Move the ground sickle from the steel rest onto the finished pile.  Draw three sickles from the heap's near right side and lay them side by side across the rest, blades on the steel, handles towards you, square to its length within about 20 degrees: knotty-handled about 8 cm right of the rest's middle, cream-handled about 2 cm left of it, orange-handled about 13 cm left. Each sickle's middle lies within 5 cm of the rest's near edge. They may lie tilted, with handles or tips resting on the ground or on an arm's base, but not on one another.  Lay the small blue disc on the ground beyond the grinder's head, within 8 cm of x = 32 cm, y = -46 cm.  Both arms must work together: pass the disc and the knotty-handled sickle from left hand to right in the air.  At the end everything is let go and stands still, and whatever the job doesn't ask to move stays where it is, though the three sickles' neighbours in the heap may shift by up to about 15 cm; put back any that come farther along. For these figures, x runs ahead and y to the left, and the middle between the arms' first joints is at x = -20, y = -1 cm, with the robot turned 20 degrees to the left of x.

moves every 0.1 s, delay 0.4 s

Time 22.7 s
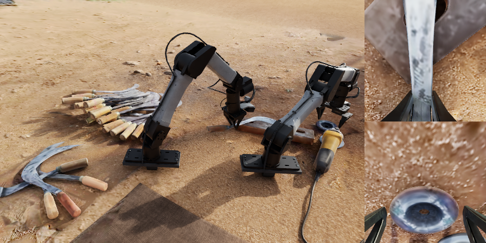C533 R679671513498600499563500422097 L563670500518598509547500412022

R500494499501500499500 L500487500
R499482500503500497500 L498475500
R503466504506500493500 L495463500
R498455504507500491500 L483457501501495500490
R496446505509500489500 L473452504502491498490
R500450507509500489500 L480456507504491496490
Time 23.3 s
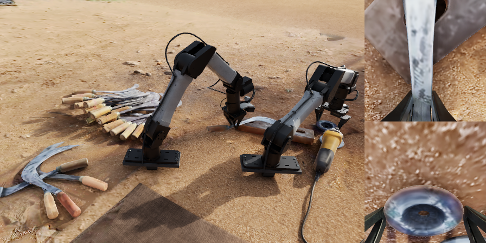C533 R677675511495600496563500422097 L563670500518598509547500412022

R500453510510500488500 L474462511505488495490
R497459510509500489500 L470469513505485495490
R491463506508500491500 L464473511504484496490
R491459506508500490500 L462471513505483495490
R492455507509500489500 L464469515507482494490
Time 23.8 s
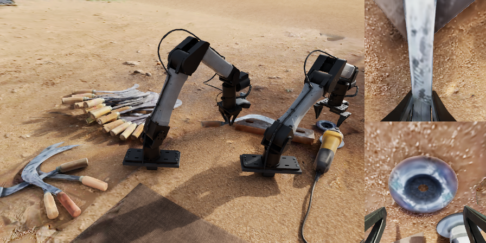C533 R674665509499600500562500422097 L554662498513599507549500413022

R492454506509500489500 L465469514507483494490
R492455505509500489500 L465470514507482495490
R491457504508500489500 L464472514507482495490
R490459503508500490500 L462474512506483496490
R490459503508500490500 L459475511506483496490
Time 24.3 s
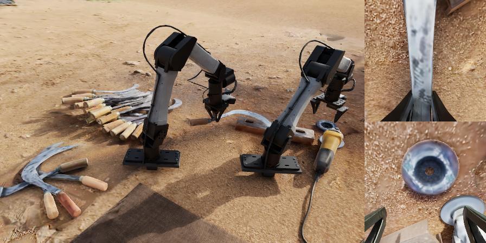C533 R667658507503600503562500422097 L536658498510599509563500422022

R489459503508500490500 L459475511506483497490
R490460502507500490500 L460475511506483497490
R489460502507500490500 L460475511506483497490
R489460501507500490500 L459477510506483497490
R488461500507501490500 L458478509506484498490
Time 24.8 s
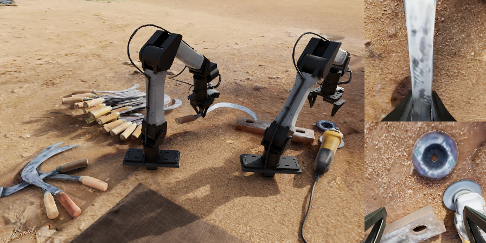C533 R660649506508599507562501422097 L520653499509599512576501435022

R494467502507501491500 L458478508506484498490
R499474504506501492500 L458478508506485499490
R504481504505501493500 L458478508506486499490
R504485504504500494500 L457479508506486499490
R504484504504500494500 L456479507506487499490
